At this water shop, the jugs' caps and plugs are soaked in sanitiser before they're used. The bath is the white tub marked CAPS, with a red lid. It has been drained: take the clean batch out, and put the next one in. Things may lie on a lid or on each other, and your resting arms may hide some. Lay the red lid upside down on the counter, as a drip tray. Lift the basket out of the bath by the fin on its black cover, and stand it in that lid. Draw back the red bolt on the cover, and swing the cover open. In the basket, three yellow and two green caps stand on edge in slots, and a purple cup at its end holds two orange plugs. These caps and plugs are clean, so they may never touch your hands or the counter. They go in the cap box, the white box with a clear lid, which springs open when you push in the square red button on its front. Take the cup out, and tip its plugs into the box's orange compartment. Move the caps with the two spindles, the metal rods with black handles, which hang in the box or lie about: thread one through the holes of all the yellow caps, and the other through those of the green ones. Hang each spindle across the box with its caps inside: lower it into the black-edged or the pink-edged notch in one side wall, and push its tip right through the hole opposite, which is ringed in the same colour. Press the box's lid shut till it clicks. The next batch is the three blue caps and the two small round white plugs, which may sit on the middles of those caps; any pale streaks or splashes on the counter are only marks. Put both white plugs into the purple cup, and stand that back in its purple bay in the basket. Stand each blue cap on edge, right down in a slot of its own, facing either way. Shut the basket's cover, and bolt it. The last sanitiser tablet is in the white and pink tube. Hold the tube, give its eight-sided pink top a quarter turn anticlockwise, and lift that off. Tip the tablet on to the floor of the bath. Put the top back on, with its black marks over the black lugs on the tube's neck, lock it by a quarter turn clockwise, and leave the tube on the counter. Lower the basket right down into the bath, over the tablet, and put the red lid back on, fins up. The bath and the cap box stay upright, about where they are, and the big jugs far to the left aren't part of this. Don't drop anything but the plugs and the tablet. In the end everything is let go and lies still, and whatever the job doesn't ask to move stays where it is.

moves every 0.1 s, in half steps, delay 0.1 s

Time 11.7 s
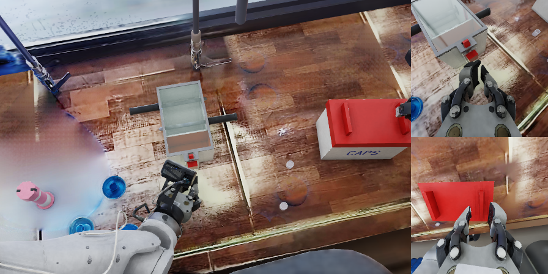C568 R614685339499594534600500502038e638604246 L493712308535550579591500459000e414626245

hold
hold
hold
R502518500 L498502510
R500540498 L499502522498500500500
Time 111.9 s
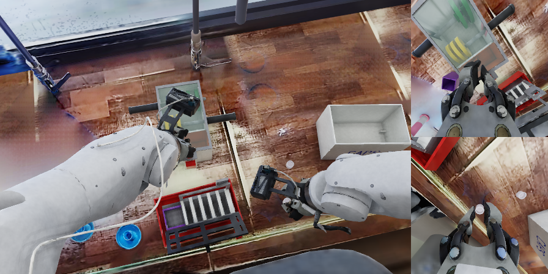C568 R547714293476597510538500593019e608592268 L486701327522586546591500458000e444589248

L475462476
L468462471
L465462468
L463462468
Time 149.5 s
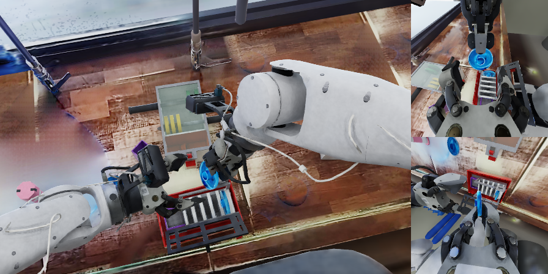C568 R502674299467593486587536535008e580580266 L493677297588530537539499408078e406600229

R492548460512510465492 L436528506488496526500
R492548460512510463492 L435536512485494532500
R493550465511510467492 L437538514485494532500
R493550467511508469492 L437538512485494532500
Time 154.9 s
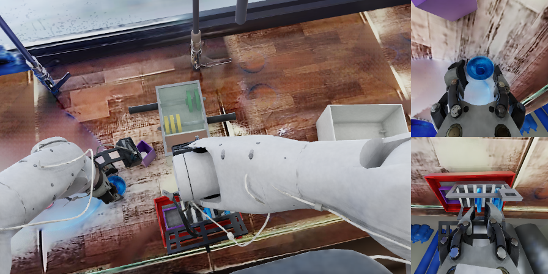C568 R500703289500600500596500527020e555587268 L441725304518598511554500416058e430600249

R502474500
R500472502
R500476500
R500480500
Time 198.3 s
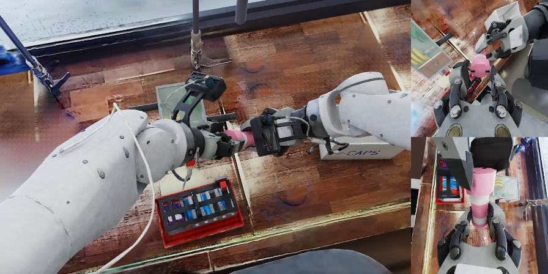C568 R519678318422562498478475594033e606591269 L512666314560572535580452463041e449572234

L500500500448438468490
L500500500448438469490
L500500500448438469490
R498500498 L500500500448438468490e457520505
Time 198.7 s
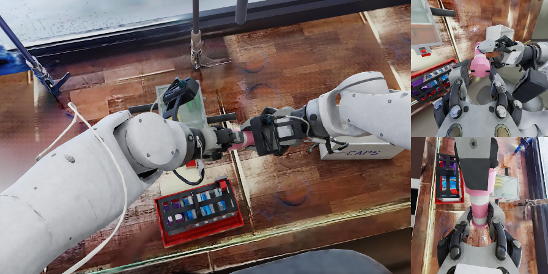C568 R519678318422563499478475594033e606590269 L513666314560572535570432521041e443574235

L498500500448438468490e457522505
L498500500448436469490
L498500500448436469490
L498500500448438469490
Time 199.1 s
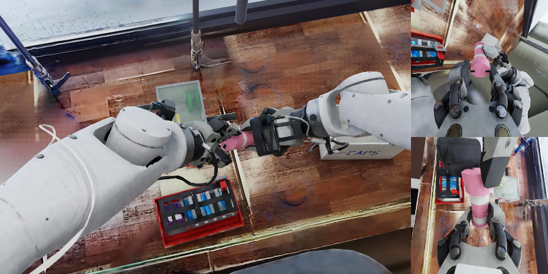C568 R519678318422563499478475594033e606590269 L513665314560572535526441576041e437577235

L492496497470464483490
L487490494492490497490e467510493
L489492494e468512495
L491494494
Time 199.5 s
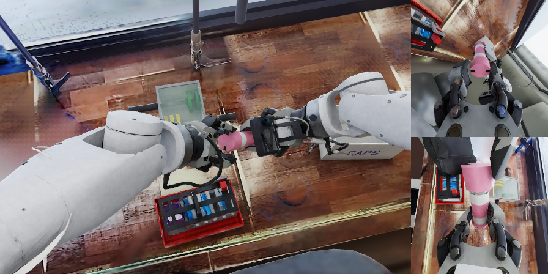C568 R519678318422563498478475594033e606590269 L511664313560572535516446583041e433578234

L491494494
L489492494
L492496497
L492498497e480510497
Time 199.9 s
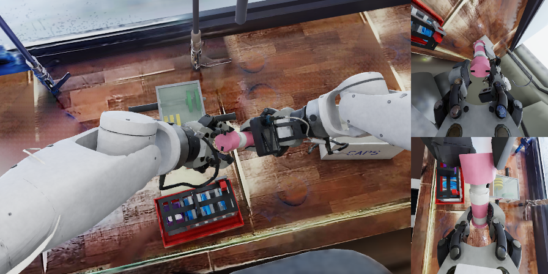C568 R519678318422563498478475594033e606590269 L510662312560572535515446583041e430579233

L491496494e478512497
L493492495
L497494493
L499496496
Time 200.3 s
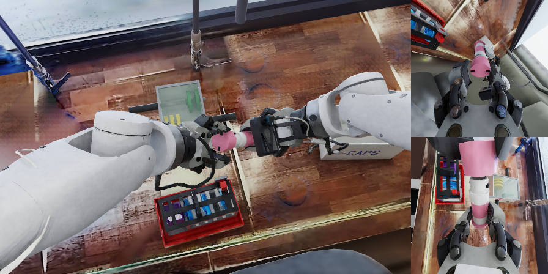C568 R519678318422563498478475594033e606590269 L509661312559572535515447583041e427579232

hold
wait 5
R526502512505508497490 L485482492
R553506521507514493490 L470464483
R569508525509518491490 L475470490
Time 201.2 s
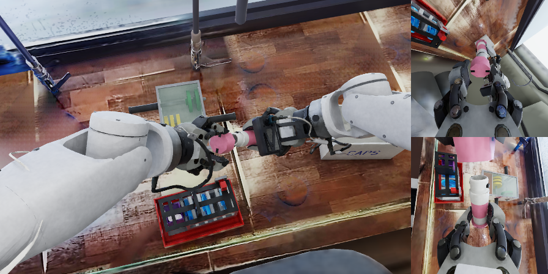C568 R523679320423564503482473595033e608590267 L506658309560572535516447583041e426579230

R567508525509520491490 L490490498
R567506525509520491490 L498504498
R567506525509518491490 L498504500e489510504
R569506525509518491490 Le487512504
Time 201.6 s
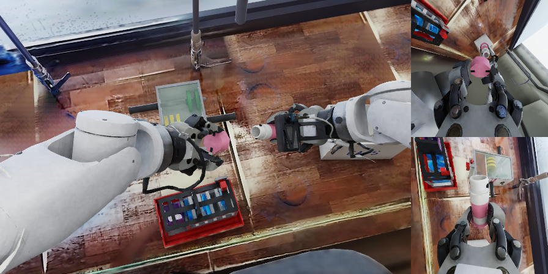C568 R537680325429568518492467594033e614588261 L505656309559572535516447583041e424578228

R569508525509518491490
R569508525509518491490
R569508523509520491490
R567506523510520489490
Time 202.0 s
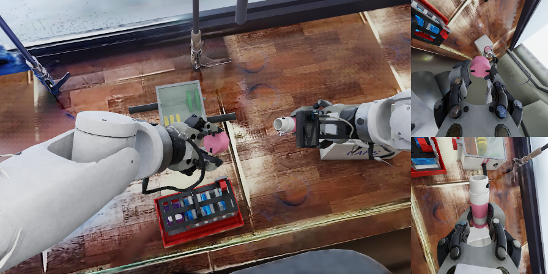C568 R550682330436570531502461592033e618587257 L505657309560572535516447583041e423579228

R567506523510518489490
R567506525509518491490e526506478
R569508523509518491490e526508478
R567508523509520491490
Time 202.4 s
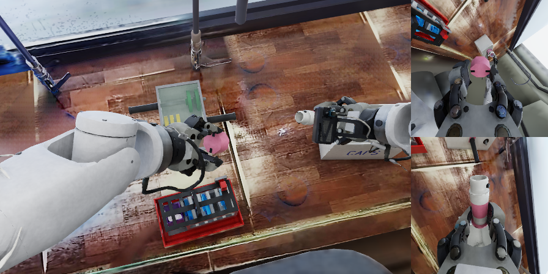C568 R564684335445571543511454588033e622587253 L505657309560572535516447583041e423579228

R569508523507520491490 Le489510502
R567508523507518491490 Le489512502
R569506525509518491490
R571506525509520491490
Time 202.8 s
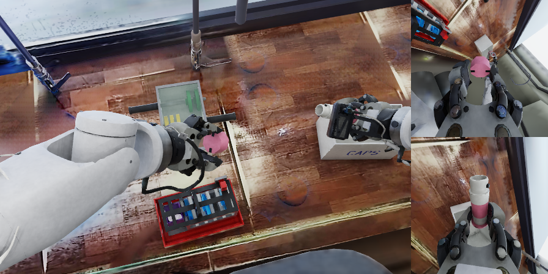C568 R578685341457571556520447583033e625588250 L505657309560572535516447583041e422580228

R571508525510520489490
R571508525510518489490
R571506523509518491490
R571506523509520491490
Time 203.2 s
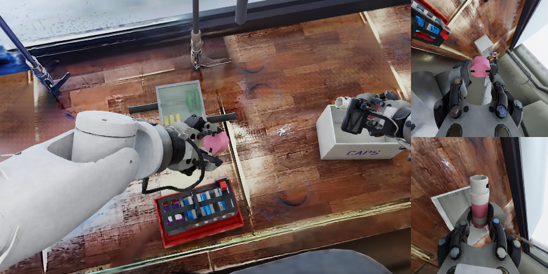C568 R592687345469569565527440576033e626589249 L505657309560572535516447583041e422580228

R571508523509520491490
R544506515505512495490
R539508512503510494490
R542506515505512493490 Le491510503
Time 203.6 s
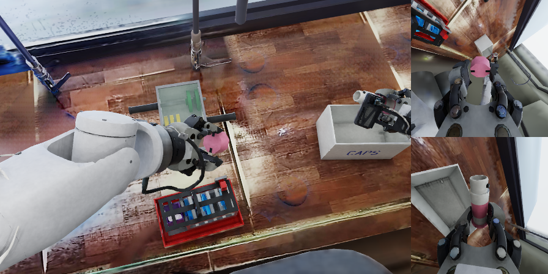C568 R601688349478567571530436570033e627590249 L505657309559572535516447583041e421581229

R546506513505512493490 Le489510502
R527506506503508496490
R523504506503506496490
R525504508503506496490
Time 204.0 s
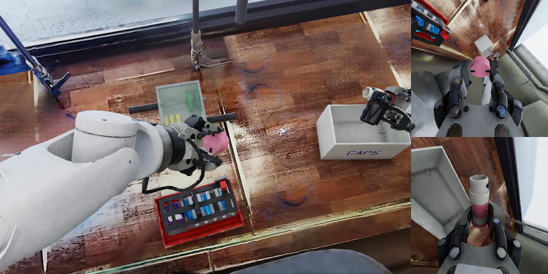C568 R606688351482566573532433567033e628591249 L505657309560572535516447583041e420582229

R527504508503508496490
R521504505503506496490
R518502503500506498490
R518502503
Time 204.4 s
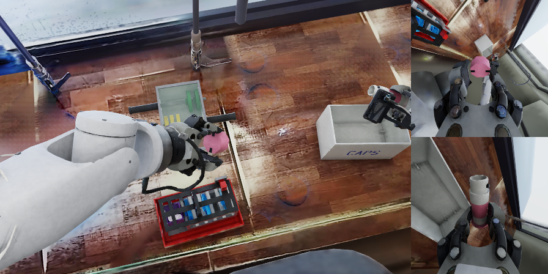C568 R610689352486565575533432565033e628591250 L505657309560572535516447583041e420582229

R515502504500504498490
R515502504503504496490
R514502504
R510502502504484476490 Le491510503
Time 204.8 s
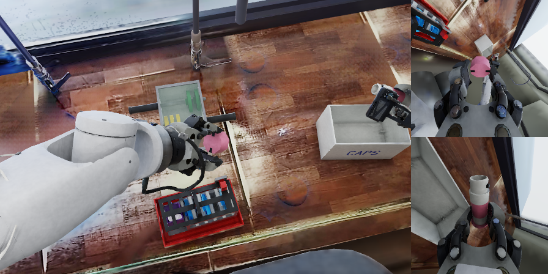C568 R612689353488564576534431564033e627591251 L505657309560572535516447583041e420582229

R506502501507464455490 Le491510503
R502502500507456444490
R502502498507454442490
R502502498507454444490
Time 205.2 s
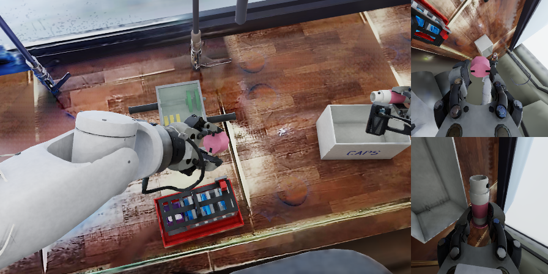C568 R612689353489563576482423561033e618587256 L505657309560572535516447583041e419583229

R503504496505456444490
R502504498507456444490
R504502499507454442490
R505502497507454442490
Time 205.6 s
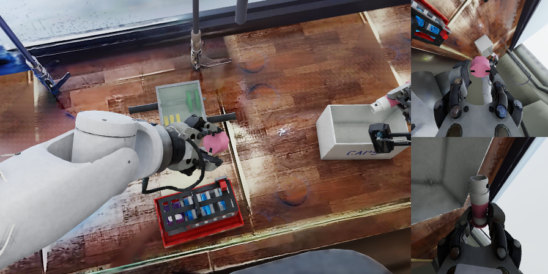C568 R612689353488564576441434546033e608584261 L505657309560572535516447583041e419583229

R504500501507456442490
R504502501507456444490
R502502500507454444490
R504500501505474466490
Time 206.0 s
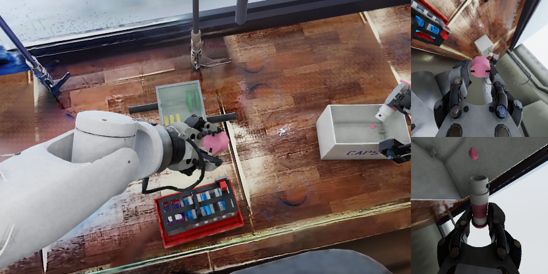C568 R613689352488564576409463517033e596583267 L505657309560572535516447583041e419583229

R502500500502494488490
hold
hold
R502498502
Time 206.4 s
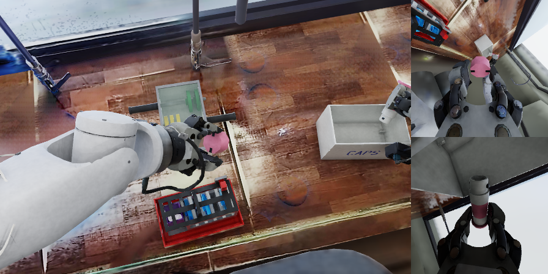C568 R613690352489565575407467514033e591584269 L505657309560572535516447583041e419583229

hold
hold
R502498502500510512490
R502498502498520526490
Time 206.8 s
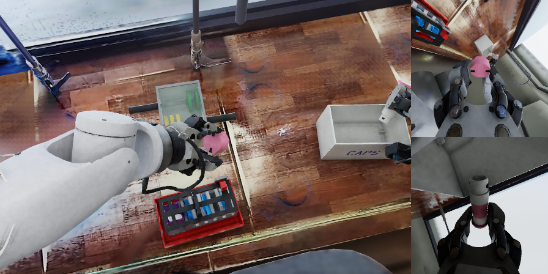C568 R613690352490564576409462520033e594584268 L505657309560572535516447583041e419583229

R498498500495524532490
R498496502497526532490
R495494503497524530490
R494498501497524532490
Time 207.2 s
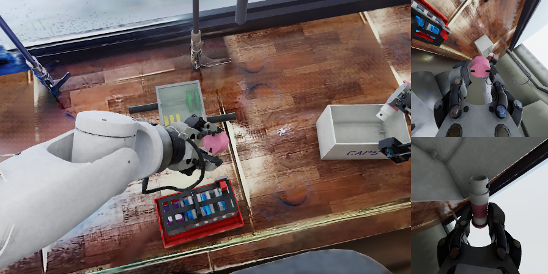C568 R614690352490565576424446537033e601583265 L505657309560572535516447583041e419583229

R494498501497524532490
R494498501497524532490
R494496501497524532490
R494496501497524532490
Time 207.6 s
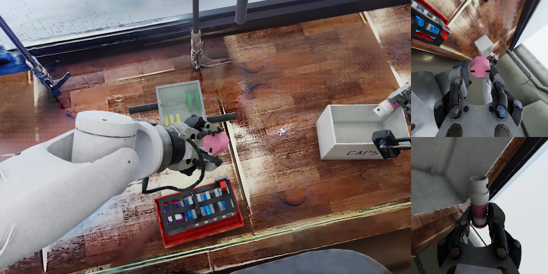C568 R614689352490565576446433550033e608584261 L505657309560572535516447583041e419583229

R494498501497524532490
R494498501497524532490
R494498501497524532490
R494496501497524532490
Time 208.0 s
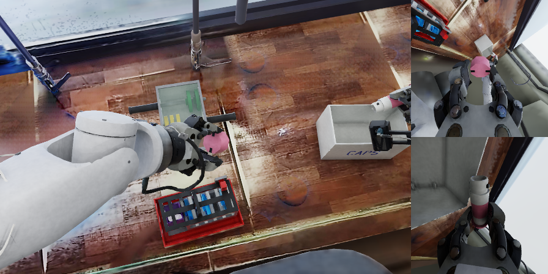C568 R614690352490565576471425560033e615585258 L505657309560572535516447583041e419583229

R494496501497524532490
R493496503497524532490
R493496503497524532490
R493494503499524532490
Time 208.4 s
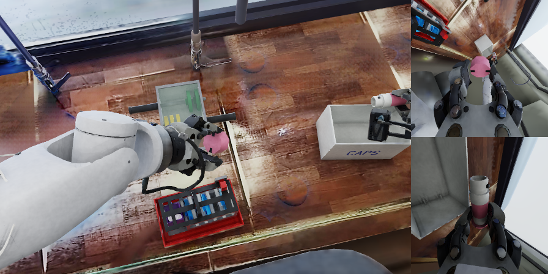C568 R613690352490565575500424565033e621588254 L505657309560572535516447583041e419583229

R495494503499526530490
R497496504497526530490
R495496503497524532490
R497494504497524532490
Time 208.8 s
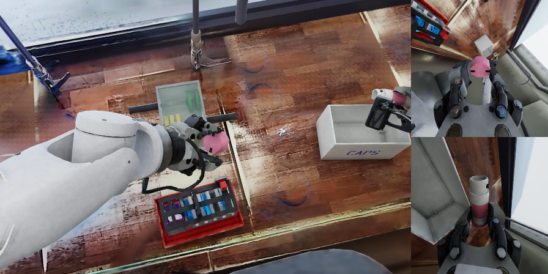C568 R613690352489565575524428565033e625590252 L505657309560572535516447583041e419583229

R495484503497500522490
R493474503498474512490
R501466504501466508490
R504466503501466508490
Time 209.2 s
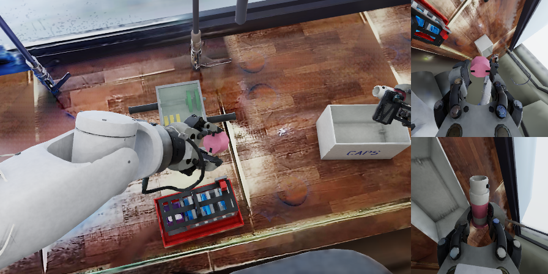C568 R611686352470565570523434572033e629592249 L505657309560572535516447583041e419583229

R504468503499466508490
R504468503499466508490
R506482503499480504490
R505492505
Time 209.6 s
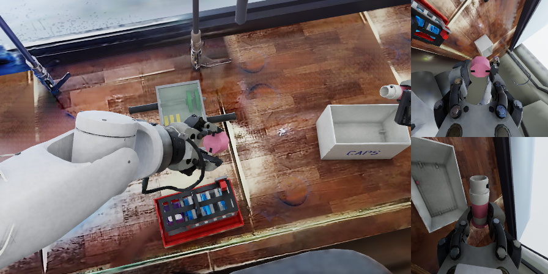C568 R611681352456565562512436576033e630593249 L505657309560572535516447583041e419583229

hold
R498498502
R498498502
R496498501
R496498501
R498498502
hold
hold
R496498501
R496498501
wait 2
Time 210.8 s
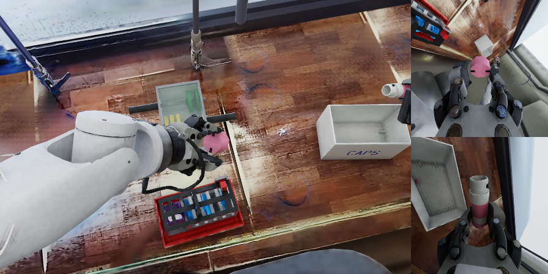C568 R611681352455565562512436576033e629593249 L505657309560572535516447583041e419583229

hold
R473498490497496504490
R447498479493492505490
R431494477491488505490
R430494479491488505490
R433496477491490505490
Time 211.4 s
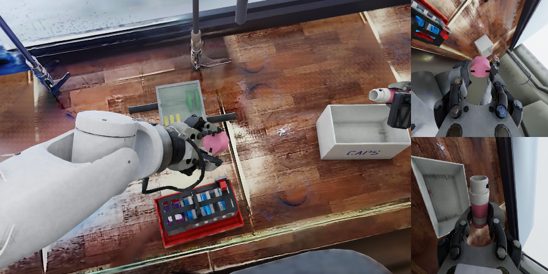C568 R600681348449566555509440580033e628591250 L505657309560572535516447583041e419583229

R433498475491490505490
R435498476491490505490
R435498477491490505490
R433500477491490503490
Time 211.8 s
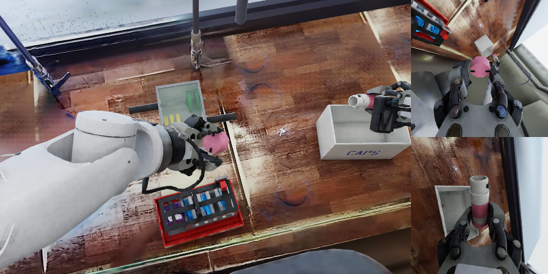C568 R586680343443567547506446584033e626590251 L505657309560572535516447583041e419583229

R433500475491488503490
R433498475489488504490
R435498476489490504490
R433498475491490505490 Le493510503
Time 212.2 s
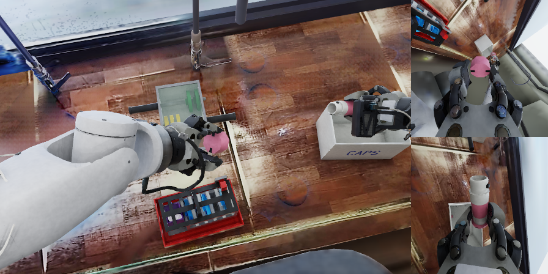C568 R571679338436568537501452588033e623588253 L505657309559572535516447583041e419584229

R433500475491488503490 Le491510503
R433502475491488503490
R435500476489490504490
R435502474489490504490
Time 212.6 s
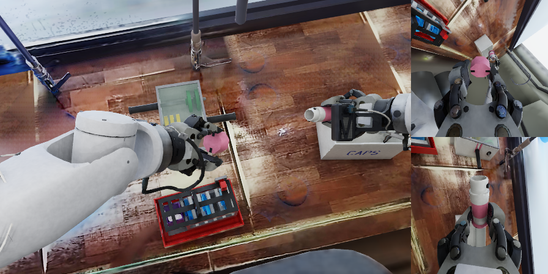C568 R560679333432567529496457590033e619587256 L505657309560572535515447583041e418584229

R435502476491488503490
R433502473491488503490
R433500475489490504490
R435502474489490504490
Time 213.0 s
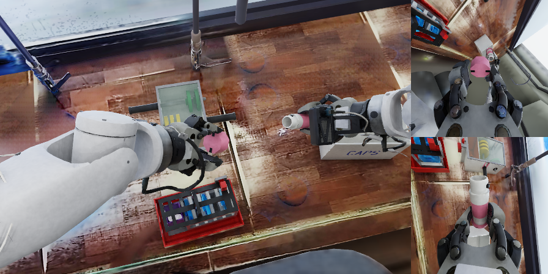C568 R546678329428566519491463593033e615587259 L505657309560572535515447583041e418584229

R435502476491488503490
R435500476491488503490
R433500475491488505490
R433500475491490505490
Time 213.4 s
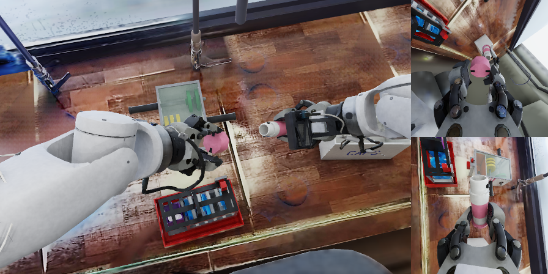C568 R532678323424564508484469594033e609587264 L505657309560572535516447583041e418584229

R435500476491490505490
R462500486494492501490
R465502488494494501490
R461500488495494503490
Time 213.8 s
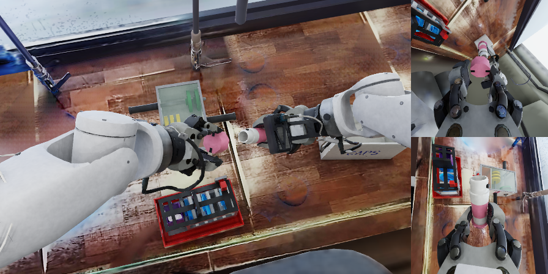C568 R523678320422563501480474594033e605588267 L505657309560572535516447583041e418584229

R460500484495492503490e488508514
R475500490
R490500498 L508506503500502502490e500510510
L513512506e505512517
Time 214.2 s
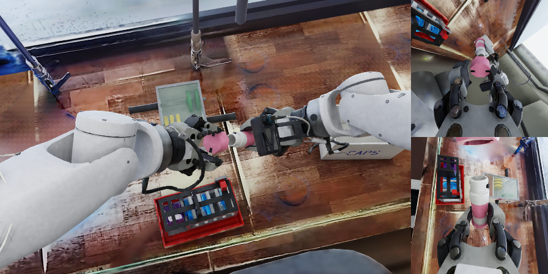C568 R519678318421562498478475594033e604589269 L505657309559573535516447583041e418585230

L515512508500504502490
L513510506
L511508506
L512508504500502502490
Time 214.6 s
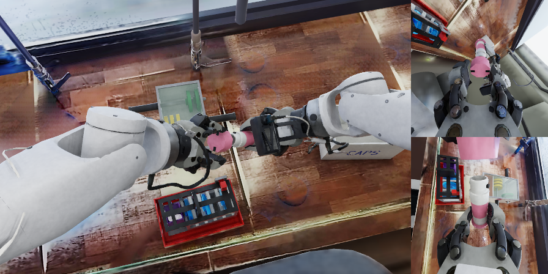C568 R519678318422562498478475594033e603589269 L507659311559573534518447583041e420586233

L511506506
L512506504502504502490
L508506503
L506504501
